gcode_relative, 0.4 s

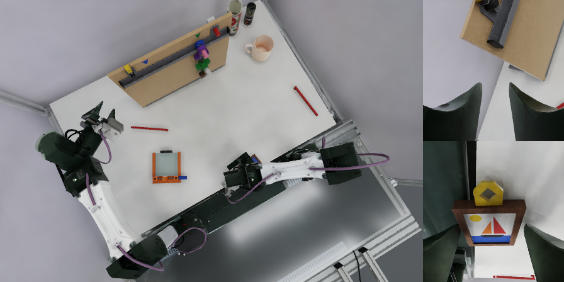R 78 -98 12, 1 -1 -100, 99 14 1, 86. L 481 246 308, 61 -76 -24, -67 -33 -66, 36. Camera 166 55 958, 10 -6 -99, -49 -87 1

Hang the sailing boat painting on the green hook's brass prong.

T1 G91 G1 X0.1 Y0.4 Z0.6 A0.0 B0.0 C0.0 S86.4
T2 G91 G1 X0.2 Y0.1 Z0.3 A0.0 B0.0 C0.0 S34.8
